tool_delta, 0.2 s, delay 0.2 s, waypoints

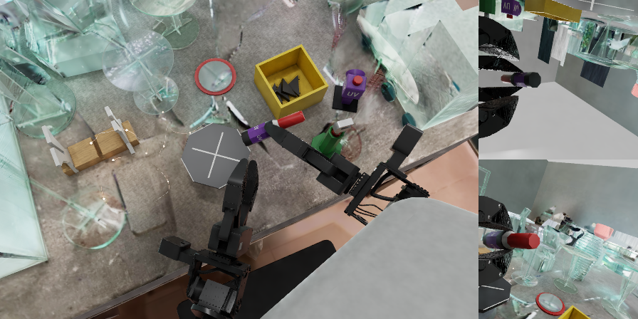R 59 619 253, -78 10 62, 31 92 24, 27. L 17 650 197, 23 -31 92, -31 -92 -24, 50. Camera 836, 0 95 30, 100 0 0

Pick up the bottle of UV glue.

R500500500500500500473 L501502531500500500499
